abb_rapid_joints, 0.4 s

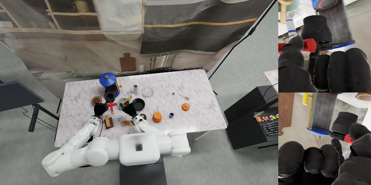R joints -90 -75 40 -99 -93 21 -19, 391 117 201, 41 74 -53, -74 -6 -67, 31, tips -1 -139 200, -8 -168 189, -12 -132 120, 20 -127 119, 24 -145 107. L joints 131 -15 -88 -120 43 18 32, 408 245 219, 43 -58 -69, 88 9 47, 21, tips -11 141 207, -5 165 191, -15 134 118, 3 130 109, 11 131 104. Camera -125 -11 1367, 48 -2 -88, -9 -100 -3
T_ROB_R: MoveAbsJ [-90.5,-75.2,39.5,-98.9,-92.7,20.9,-19.2], vmax, fine, tool0;
T_ROB_R: g_MoveTo 31.0;
T_ROB_R: Set_thumb [-1.0,-139.2,200.4];
T_ROB_R: Set_index [-8.3,-167.8,189.1];
T_ROB_R: Set_middle [-11.7,-132.1,120.1];
T_ROB_R: Set_ring [20.0,-127.0,119.2];
T_ROB_R: Set_little [24.1,-144.7,107.2];
T_ROB_L: MoveAbsJ [130.5,-14.8,-87.8,-120.0,43.1,18.5,32.1], vmax, fine, tool0;
T_ROB_L: g_MoveTo 21.1;
T_ROB_L: Set_thumb [-10.6,141.3,207.4];
T_ROB_L: Set_index [-4.6,164.7,191.4];
T_ROB_L: Set_middle [-14.8,134.2,117.7];
T_ROB_L: Set_ring [3.3,130.1,109.5];
T_ROB_L: Set_little [11.0,131.3,104.2];

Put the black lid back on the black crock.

T_ROB_R: MoveAbsJ [-96.9,-63.7,43.5,-112.9,-90.2,19.9,-1.7], vmax, fine, tool0;
T_ROB_R: g_MoveTo 39.7;
T_ROB_R: Set_thumb [-4.3,-135.9,201.9];
T_ROB_R: Set_index [-10.2,-171.3,190.8];
T_ROB_L: MoveAbsJ [122.7,-23.7,-78.9,-117.5,44.7,21.7,30.6], vmax, fine, tool0;
T_ROB_L: g_MoveTo 0.0;
T_ROB_L: Set_thumb [-10.9,141.1,207.5];
T_ROB_L: Set_index [-4.7,164.8,191.5];
